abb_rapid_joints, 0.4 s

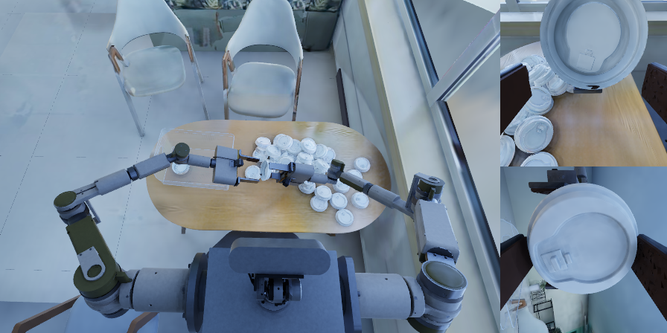R joints -39 68 -57 16 -72 -47, 450 -10 257, -2 93 36, 0 -36 93, 75. L joints 21 48 -95 -146 34 83, 451 37 249, 0 -94 -34, -100 0 0, 84. Camera -18 35 1268, 43 2 -90, 3 -100 -1
T_ROB_R: MoveAbsJ [-39.0,67.6,-56.5,16.4,-71.8,-46.6], vmax, fine, tool0;
T_ROB_R: g_MoveTo 74.9;
T_ROB_L: MoveAbsJ [21.5,48.4,-94.6,-145.6,34.2,83.2], vmax, fine, tool0;
T_ROB_L: g_MoveTo 84.0;

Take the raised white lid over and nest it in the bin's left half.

T_ROB_R: g_MoveTo 35.1;
T_ROB_L: MoveAbsJ [22.1,50.0,-94.8,-144.0,32.6,82.0], vmax, fine, tool0;
